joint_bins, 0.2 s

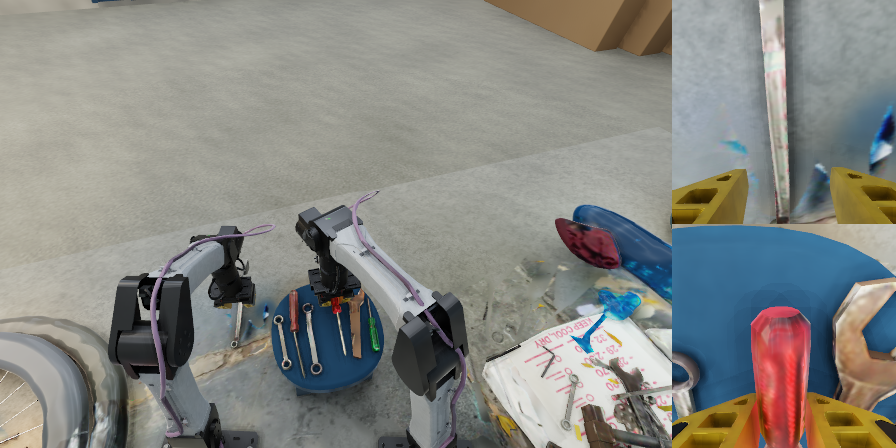R joints 37 108 106 -90 -1 22, 270 -26 176, -4 -1 -100, 25 -97 0, 21. L joints 1 105 71 -58 0 -6, 318 233 47, -2 -1 -100, 12 -99 1, 42. Camera -88 -35 837, 67 1 -75, 3 -100 1

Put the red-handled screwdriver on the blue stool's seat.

128 127 120 134 128 128 0 128 130 125 133 128 128 116
